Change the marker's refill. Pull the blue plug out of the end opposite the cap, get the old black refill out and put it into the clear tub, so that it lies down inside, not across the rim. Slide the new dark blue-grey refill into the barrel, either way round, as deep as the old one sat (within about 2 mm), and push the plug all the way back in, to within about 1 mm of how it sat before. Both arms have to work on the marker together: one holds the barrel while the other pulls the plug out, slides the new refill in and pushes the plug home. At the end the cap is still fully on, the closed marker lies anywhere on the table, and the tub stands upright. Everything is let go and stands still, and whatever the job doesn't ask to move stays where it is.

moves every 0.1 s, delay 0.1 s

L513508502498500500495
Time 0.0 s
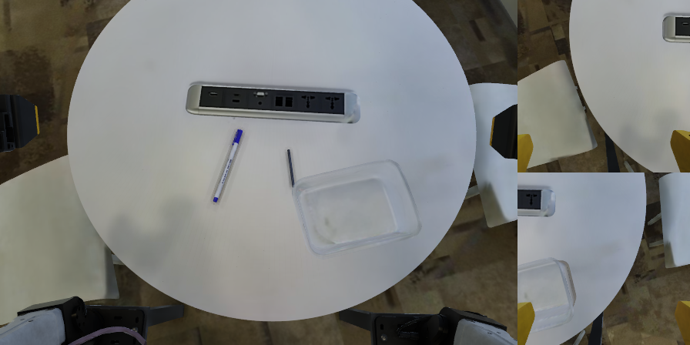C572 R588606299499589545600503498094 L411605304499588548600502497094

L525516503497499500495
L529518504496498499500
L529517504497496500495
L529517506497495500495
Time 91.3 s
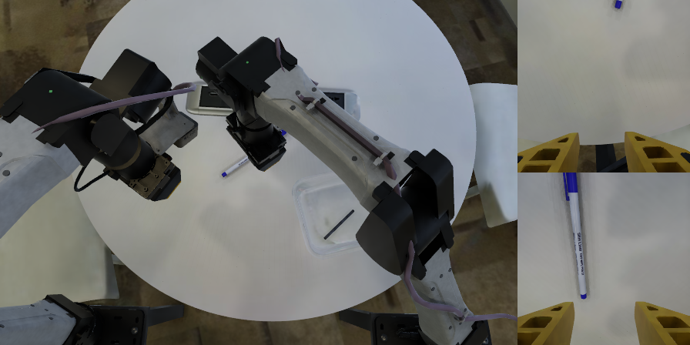C572 R497658312498600498560499420039 L458641295508600504579496439030

done
